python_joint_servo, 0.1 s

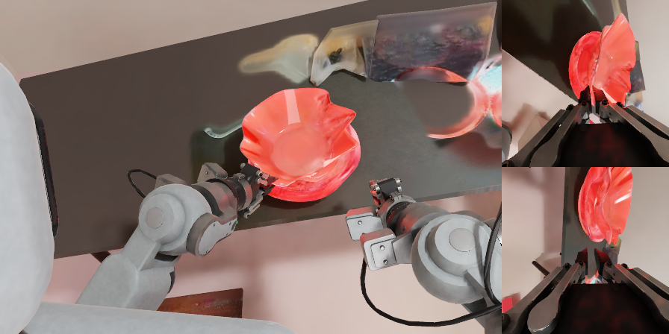R joints -68 36 9 128 -45 -18 -41, 453 -151 121, 73 31 -60, 56 23 80, 17. L joints 56 -75 2 -121 -95 -12 -72, 476 30 104, 66 -24 -71, 63 -35 70, 4. Camera -6 -190 844, 55 29 -79, 16 -96 -24
right.servo_j([-1.187, 0.631, 0.160, 2.234, -0.780, -0.315, -0.708])
right.gripper.move(0.017)
left.servo_j([0.979, -1.304, 0.042, -2.105, -1.656, -0.202, -1.263])
left.gripper.move(0.004)

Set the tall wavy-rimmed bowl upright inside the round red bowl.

left.servo_j([1.001, -1.298, 0.050, -2.076, -1.654, -0.203, -1.221])
left.gripper.move(0.000)
